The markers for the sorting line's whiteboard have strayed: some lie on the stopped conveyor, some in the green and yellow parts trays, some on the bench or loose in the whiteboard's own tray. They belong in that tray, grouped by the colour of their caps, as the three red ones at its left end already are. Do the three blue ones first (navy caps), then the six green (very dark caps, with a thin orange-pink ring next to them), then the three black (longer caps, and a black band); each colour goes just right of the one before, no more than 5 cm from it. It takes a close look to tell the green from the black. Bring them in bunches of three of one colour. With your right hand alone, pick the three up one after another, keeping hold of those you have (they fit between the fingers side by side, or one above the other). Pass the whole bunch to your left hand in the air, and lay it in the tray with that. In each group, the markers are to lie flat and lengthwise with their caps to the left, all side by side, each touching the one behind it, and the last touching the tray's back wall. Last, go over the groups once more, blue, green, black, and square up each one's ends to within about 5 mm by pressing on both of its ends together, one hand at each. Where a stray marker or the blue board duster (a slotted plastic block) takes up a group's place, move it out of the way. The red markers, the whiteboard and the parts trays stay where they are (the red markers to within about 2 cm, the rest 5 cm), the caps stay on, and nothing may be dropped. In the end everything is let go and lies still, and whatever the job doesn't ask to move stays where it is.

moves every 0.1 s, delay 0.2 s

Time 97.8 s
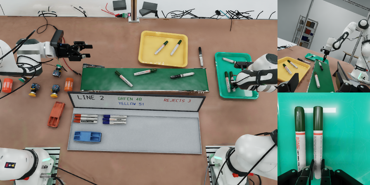C570 R664772360500600500600500499020e651616288 L447709383600500501501465406076e376624299

R489469499501500500540
R479469498501499499540
R480476495501498499540
R485484493501499499537
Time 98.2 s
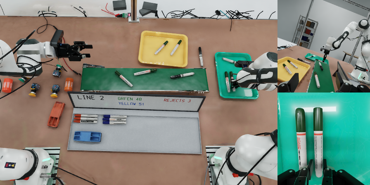C570 R663770360499600499600501497030e650615287 L447709383600500501501465406076e376624299

R492502491501500499524
R496518491501500499512
R497517492
R498513496
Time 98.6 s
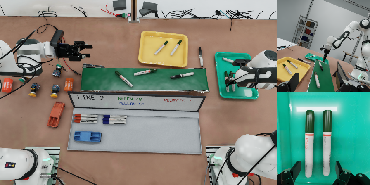C570 R660769360499600498600501499074e649615287 L447709383600500501501465406076e376624299

R500505498
R502498500503500498500
R502494502503500498500
R501493502503500498500
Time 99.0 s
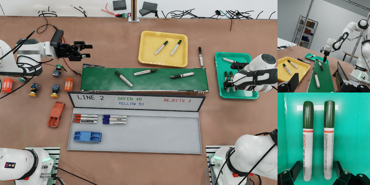C570 R659774358498600497600502499074e651617290 L447709383600500501501465406076e376624299

R501493502503499498460
R500493502503499498460
R500493501503499498460
R498496499502499499460
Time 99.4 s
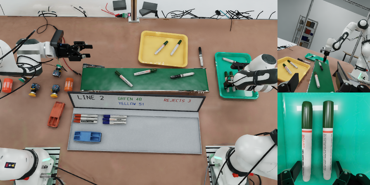C570 R660774359498600498600502498065e651617290 L447709383600500501501465406076e376624299

R496498497501499499460
R495499496501499499466
R496499495500500499466
R497499495500500500466
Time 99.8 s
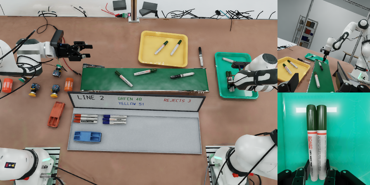C570 R660773360499600499600501499034e651616289 L447709383600500501501465406076e376624299

R498499495
R498499495
R498499495
R498499495
R498485495
R498470495
R490457495500502500490
R484444496500504500490
